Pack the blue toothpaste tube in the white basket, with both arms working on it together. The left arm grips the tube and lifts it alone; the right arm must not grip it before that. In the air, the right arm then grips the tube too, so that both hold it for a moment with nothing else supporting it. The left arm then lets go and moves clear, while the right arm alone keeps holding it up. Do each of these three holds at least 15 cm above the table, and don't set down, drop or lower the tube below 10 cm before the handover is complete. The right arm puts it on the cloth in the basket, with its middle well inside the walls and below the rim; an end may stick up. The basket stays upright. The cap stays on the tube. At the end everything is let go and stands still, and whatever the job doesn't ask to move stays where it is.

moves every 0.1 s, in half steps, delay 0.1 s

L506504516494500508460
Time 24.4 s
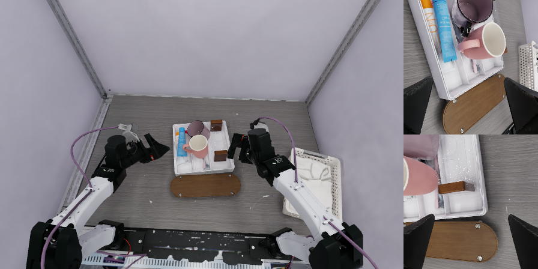C558 R539697354484566573596528495089 L460698357558538572568429482090

L512506533487500516460
L521508559480500528463
L528502572478504536489
L529506577475504544494
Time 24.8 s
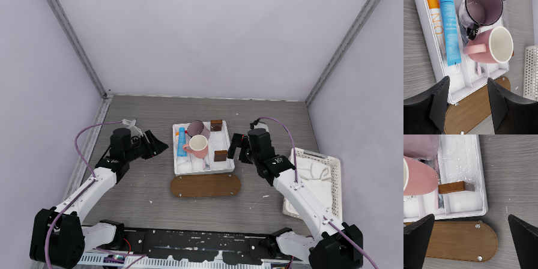C558 R539697354484566573596528495089 L462700363555548569573433488044

L524516573472504547500
L520526562467502549500
L515532552467502549500
L506528526473502539500
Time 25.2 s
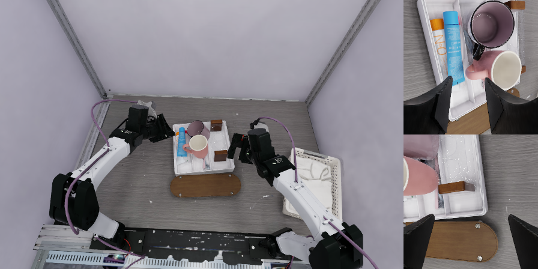C558 R539697354484566573596528495089 L468700378545565561584447495041

L504534512477504534500
L500534504479504530500
L508530512482504527500
L510524513486504524500
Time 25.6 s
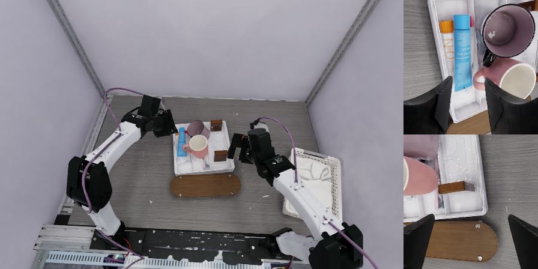C558 R539697354484566573596528495089 L469705382535578552591459501041

L506524502490504520500
L503518497491504516500
L504514495495504513500
L507512499495504511500
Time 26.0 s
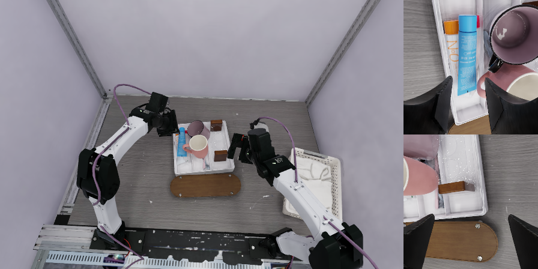C558 R539697354484566573596528495089 L470709384528584546594466503041

L509514499498506510500
L508514501498506510500
L507510503499506508500
L507502503500504506500
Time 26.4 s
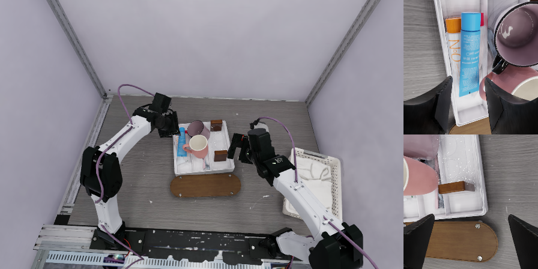C558 R539697354484566573596528495089 L471712383526586544595470504041

L506496502502504505500
L506494502503504503500
L506492502
L506492502
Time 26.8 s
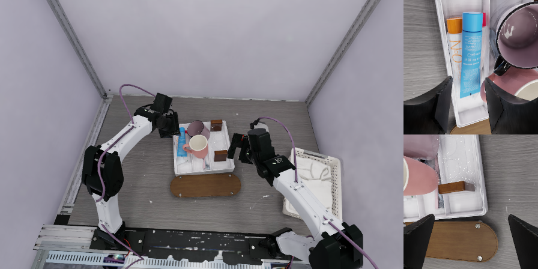C558 R539697354484566573596528495089 L471713383525587544596471504041

L506492502
L506492502
L506492502
L506492502
L504496502
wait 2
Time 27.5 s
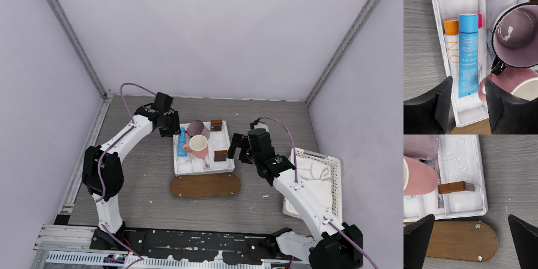C558 R539697354484566573596528495089 L472712384525586545596471502041

hold
L499504497
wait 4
L507522503498500504500
L517542505499498508500
L523558507498498510500
L524560510501498507500
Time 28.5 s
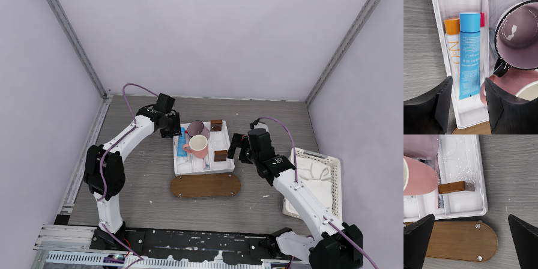C558 R539697354484566573596528495089 L473715383523588543597474501041

L516538513503496503500
L509528515506494500500
L505528513505494498500
L507534509503494497500
